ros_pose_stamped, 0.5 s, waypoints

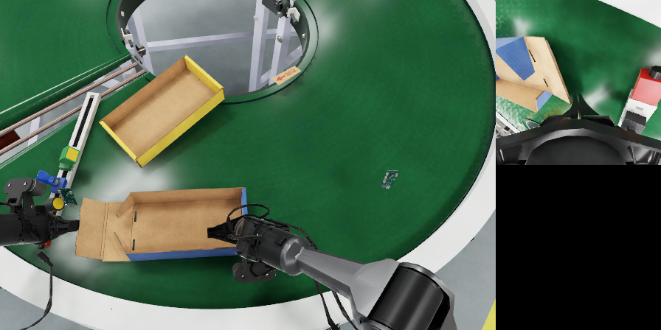R 293 -44 31, 42 2 -91, 5 -100 0, 8. L 292 316 51, 35 -50 -79, 17 86 -47, 0. Camera -2 2 850, 48 -6 -88, -2 -100 5
right_pose: {position: {x: 0.2935, y: -0.0444, z: 0.0307}, orientation: {x: -0.976, y: -0.024, z: -0.215, w: 0.007}}
right_gripper: {position: 0.0084}
left_pose: {position: {x: 0.2920, y: 0.3160, z: 0.0513}, orientation: {x: 0.036, y: 0.946, z: -0.258, w: 0.194}}
left_gripper: {position: 0.0000}

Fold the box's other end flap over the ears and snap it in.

right_pose: {position: {x: 0.2868, y: -0.0532, z: 0.0285}, orientation: {x: -0.978, y: -0.027, z: -0.206, w: -0.010}}
right_gripper: {position: 0.0000}
left_pose: {position: {x: 0.2870, y: 0.3112, z: 0.0416}, orientation: {x: 0.034, y: 0.945, z: -0.272, w: 0.178}}
